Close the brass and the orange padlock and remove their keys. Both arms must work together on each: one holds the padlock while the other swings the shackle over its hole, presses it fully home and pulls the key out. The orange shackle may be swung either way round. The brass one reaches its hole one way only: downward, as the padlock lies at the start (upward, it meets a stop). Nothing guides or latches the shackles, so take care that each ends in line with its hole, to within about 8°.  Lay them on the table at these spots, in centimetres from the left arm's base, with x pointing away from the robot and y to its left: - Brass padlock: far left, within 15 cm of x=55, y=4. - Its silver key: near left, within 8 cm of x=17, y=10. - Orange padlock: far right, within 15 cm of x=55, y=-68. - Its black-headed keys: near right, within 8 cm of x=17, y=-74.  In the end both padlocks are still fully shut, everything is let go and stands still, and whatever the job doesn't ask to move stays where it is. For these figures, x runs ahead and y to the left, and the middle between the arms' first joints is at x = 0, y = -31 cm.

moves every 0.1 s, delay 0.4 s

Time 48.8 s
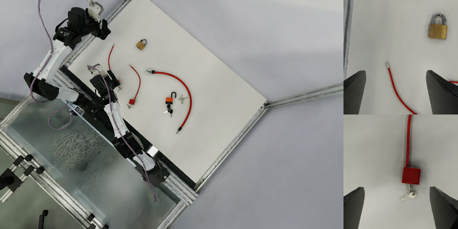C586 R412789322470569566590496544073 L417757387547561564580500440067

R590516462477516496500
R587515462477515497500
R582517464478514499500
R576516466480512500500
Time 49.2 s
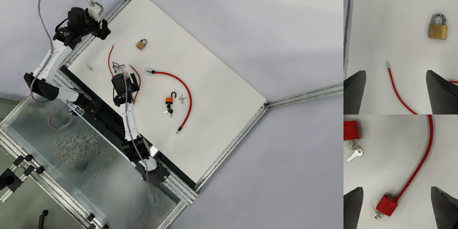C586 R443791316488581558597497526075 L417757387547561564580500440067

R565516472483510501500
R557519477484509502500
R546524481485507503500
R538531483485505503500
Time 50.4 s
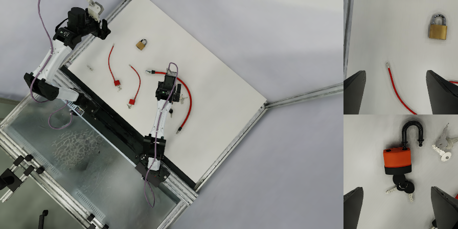C586 R499797301507595531599497489075 L417756387547560564580500440067

R498517493493499503500
R499511495495499502500
R499503497
R500497500
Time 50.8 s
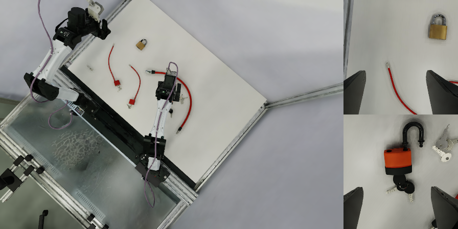C586 R499798301506595530599497490075 L417756387547560564580500440067

R500496502
R500496502
R500497501
R500497501
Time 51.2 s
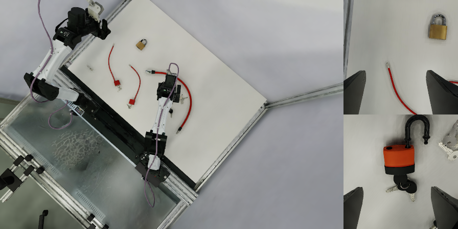C586 R498802299503597524600499491075 L417756387547560564580500440067

R500498500
R500498500
R500498500
hold
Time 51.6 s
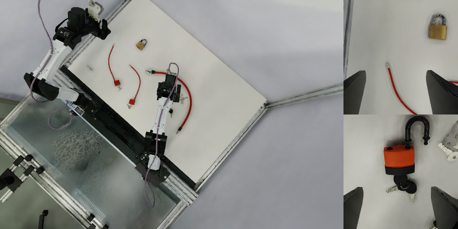C586 R498802300503597524600499491075 L417756387547560564580500440067

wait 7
R501505505502500499489
R503511509504499499489
R503523509504499499492
R502532506503498499500
R502530504
R502528504501498500500
R502526504
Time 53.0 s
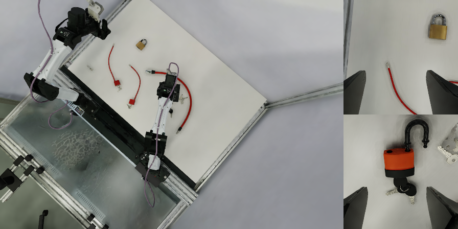C586 R498803301504596526600499491065 L417756387547560564580500440067

R502527502
R501529499497499501500
R500527499497499501500
R500524500497499501500
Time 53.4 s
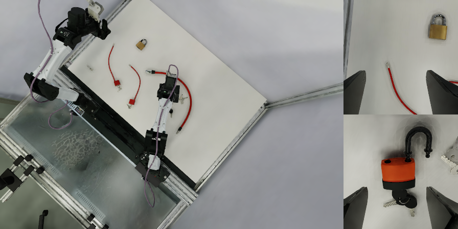C586 R499809301504596528600498492065 L417756387547560564580500440067

R500526498496499501500
R499529495495500501500
R499532493494500502500
R499533492494500502500
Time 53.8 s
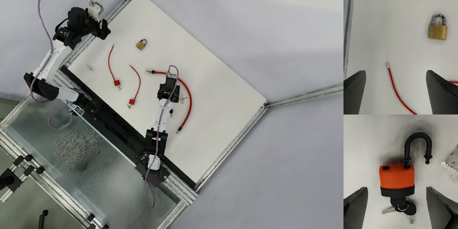C586 R499811302504595530600498493065 L417756387547560564580500440067

R499530494494500502500
R499526495495500501500
R499523496495499501500
R499521496496499501500
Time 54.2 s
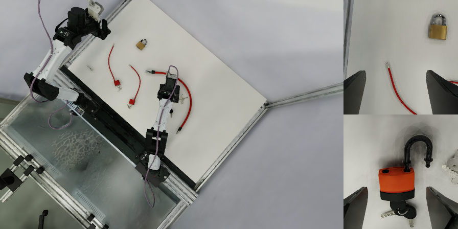C586 R499813302504595530600498493065 L417756387547560564580500440067

R499522495496500501500
R499522495496500501500
R499520495495500501500
R499513497497500501500
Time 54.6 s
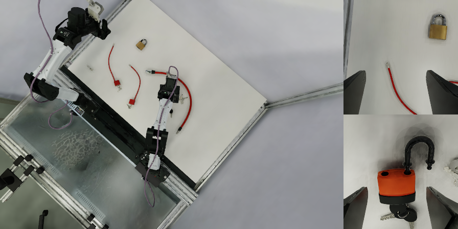C586 R499814301504596529600498493065 L417756387547560564580500440067

R500504499
R500497501
R500496502
R500496501
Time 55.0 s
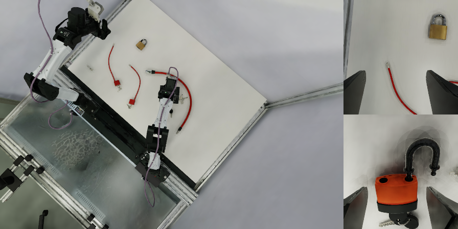C586 R499820300503597525600498493065 L417756387547560564580500440067

R500496500
R500496500
R500496500
R500496500
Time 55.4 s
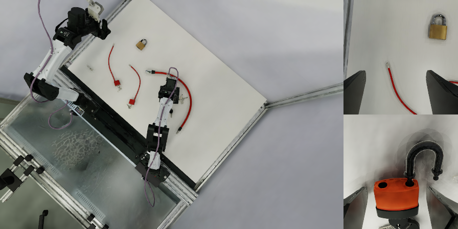C586 R499821300503597525600499493065 L417756387547560564580500440067

R500496500
R500496500
R500496500
R500496500
R500497501
R501497501
R501497501
R501498501
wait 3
R500499500500500500460
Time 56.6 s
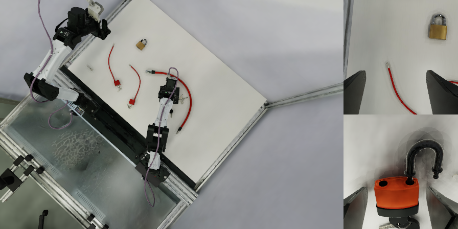C586 R499820300503597525600499493065 L417756387547560564580500440067

R500499500500500500460
R500499501500500500460
R500499500500500500460
R500499501500500500460
R500499501500500500460
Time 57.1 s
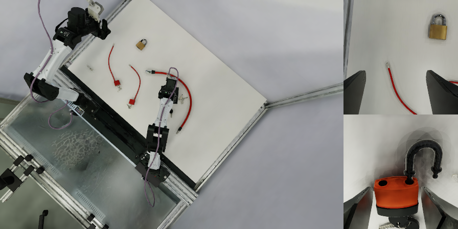C586 R499820300503597525600499493050 L417756387547560564580500440067

R499496496498500500490 L507502489498505500460
R498492492496500501490 L514503478496510501460
R498479494497499501490 L524502461493517500460
R498465497499498500490 L534502446491523500471
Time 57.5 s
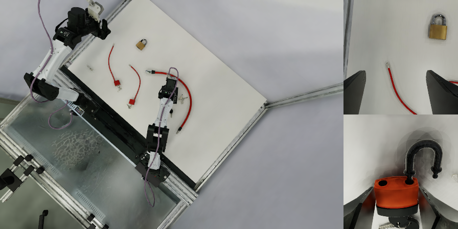C586 R499820300503597525600499493046 L417756387547560564580500440067

R499443515510494497490 L540499433490528499476
R498426529519491495490 L542496427490530499491
R491419537531484492490 L542496424489531499500
R484420540539478490490 L542497424488532499500
